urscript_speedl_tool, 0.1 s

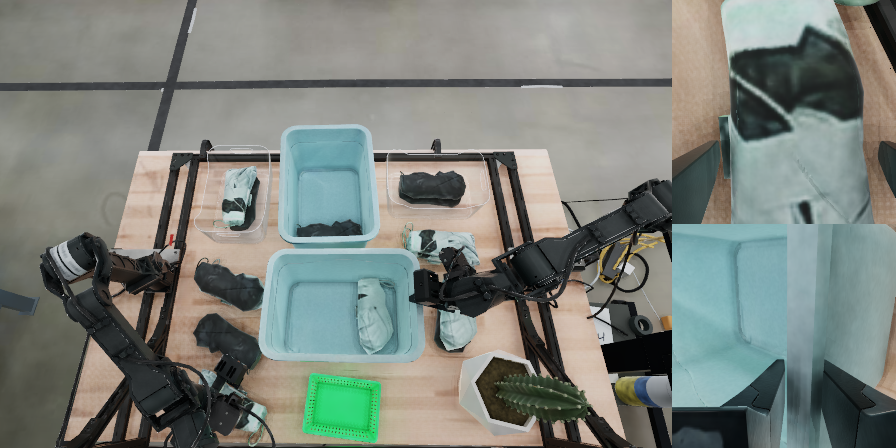R 155 760 173, -68 73 3, 73 68 -2, 16. L -250 901 -27, 23 97 -11, -47 1 -88, 80. Camera 934, -1 91 41, 100 1 0

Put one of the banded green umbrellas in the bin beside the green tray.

speedl(in_tool([0.000, 0.000, 0.000, 0.00, 0.00, 0.00]), a=5) # right
rq_move(255) # right
speedl(in_tool([-0.008, 0.001, 0.011, 0.00, 0.00, 0.00]), a=5) # left
rq_move(13) # left
